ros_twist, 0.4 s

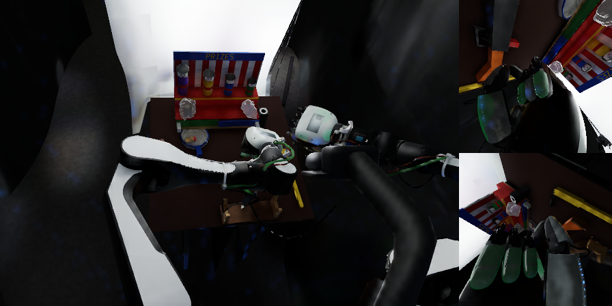R 414 -220 119, -11 30 -95, -63 -76 -17, 0, tips 46 84 64, 46 60 67, 21 76 6, 35 73 -11, 48 72 -25. L 378 -89 64, -2 -36 -93, 100 -3 -1, 0, tips 32 -83 68, 31 -56 70, 20 -73 13, 36 -71 1, 49 -73 -16. Camera -34 159 800, 52 -20 -83, -16 -98 13

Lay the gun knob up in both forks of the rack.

right_twist: {linear: {x: 0.002, y: -0.005, z: 0.004}, angular: {x: 0.04, y: 0.05, z: -0.09}}
right_gripper: {position: 0.000}
right_thumb: {thumb_x: 0.000, thumb_y: 0.000, thumb_z: 0.000}
right_index: {index_x: 0.000, index_y: 0.000, index_z: 0.000}
right_middle: {middle_x: 0.000, middle_y: 0.000, middle_z: 0.000}
right_ring: {ring_x: 0.000, ring_y: 0.000, ring_z: 0.000}
right_little: {little_x: 0.000, little_y: 0.000, little_z: 0.000}
left_twist: {linear: {x: -0.002, y: -0.006, z: -0.006}, angular: {x: 0.01, y: -0.03, z: 0.01}}
left_gripper: {position: 0.000}
left_thumb: {thumb_x: 0.000, thumb_y: 0.000, thumb_z: 0.000}
left_index: {index_x: 0.000, index_y: 0.000, index_z: 0.000}
left_middle: {middle_x: 0.000, middle_y: 0.000, middle_z: 0.000}
left_ring: {ring_x: 0.000, ring_y: 0.000, ring_z: 0.000}
left_little: {little_x: 0.000, little_y: 0.000, little_z: 0.000}
